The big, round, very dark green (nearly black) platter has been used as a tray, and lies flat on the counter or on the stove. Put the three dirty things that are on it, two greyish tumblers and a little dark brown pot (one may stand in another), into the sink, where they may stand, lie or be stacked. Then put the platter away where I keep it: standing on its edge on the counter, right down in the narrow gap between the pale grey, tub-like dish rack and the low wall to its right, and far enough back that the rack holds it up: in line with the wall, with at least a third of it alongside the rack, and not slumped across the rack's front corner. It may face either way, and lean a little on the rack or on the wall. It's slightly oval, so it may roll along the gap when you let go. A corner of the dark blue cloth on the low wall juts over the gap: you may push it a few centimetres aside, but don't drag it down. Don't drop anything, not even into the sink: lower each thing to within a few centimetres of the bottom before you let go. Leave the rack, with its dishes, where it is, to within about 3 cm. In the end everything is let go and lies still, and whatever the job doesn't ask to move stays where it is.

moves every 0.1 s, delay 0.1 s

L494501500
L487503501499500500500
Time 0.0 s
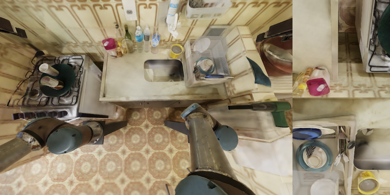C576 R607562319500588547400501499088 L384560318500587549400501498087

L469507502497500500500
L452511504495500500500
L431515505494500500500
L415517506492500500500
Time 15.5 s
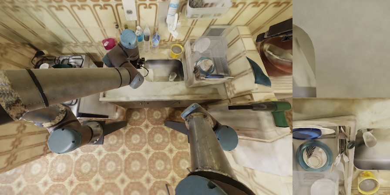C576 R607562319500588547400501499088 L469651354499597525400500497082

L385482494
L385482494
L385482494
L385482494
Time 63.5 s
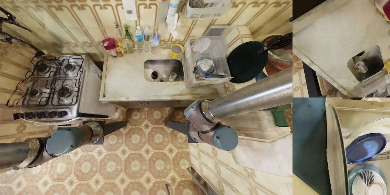C576 R681614352473596502404473502006 L366577337575566495537465586049

R499510500499500500530
R499506500499500500530
R499504500499500500530
R499502501500500500530
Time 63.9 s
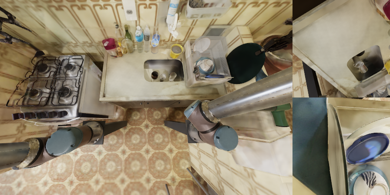C576 R681617352473596501404473502015 L366577337575566495537465586049

R499501501500501500521
R499501501500501500507
hold
hold
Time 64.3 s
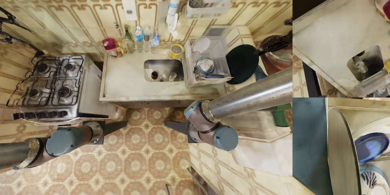C576 R681617352473596501404473503036 L366577337575566495537465586049

hold
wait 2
R502494499
R504489499
R507476499
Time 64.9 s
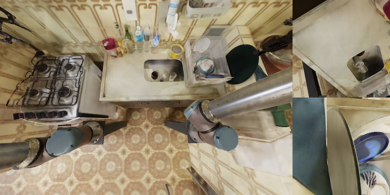C576 R681617352473596501404473503036 L366577337575566495537465586049

R511464499
R514453499500499500505
R516445499500499500505
R517442498500499500510
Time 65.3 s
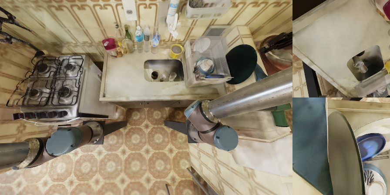C576 R683608352473596501404473503036 L366577337575566495537465586049

R517442498500500500510
R515449498500500500509
R513456498500500500508
R510467498500500500505
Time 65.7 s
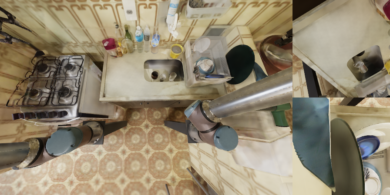C576 R687595352473596501404472503046 L366577337575566495537465586049

R508475499
R506483499
R504488499
R503493499
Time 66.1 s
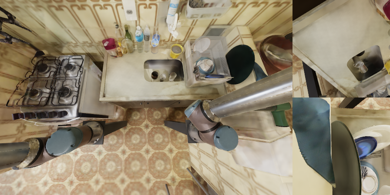C576 R689589352472596502404472503049 L366577337575566495537465586049

R502496499
R502497499
R501498499
hold
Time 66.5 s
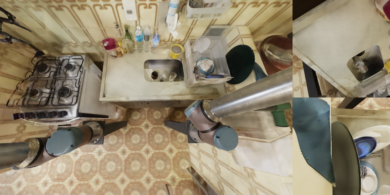C576 R689588352472596502404472503049 L366577337575566495537465586049

hold
hold
hold
hold
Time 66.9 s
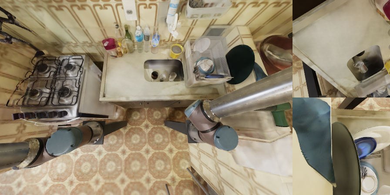C576 R689588352473596501404473503049 L366577337575566495537465586049

hold
hold
hold
hold
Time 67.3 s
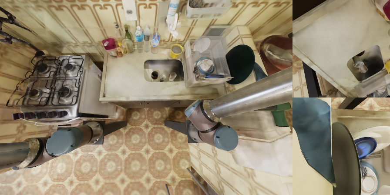C576 R689588352473596501404473503049 L366577337575566495537465586049

hold
hold
hold
hold
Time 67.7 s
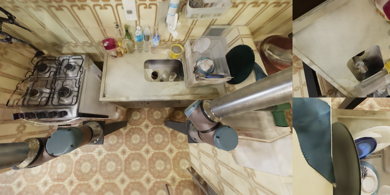C576 R689588352473596501404473503049 L366577337575566495537465586049

done
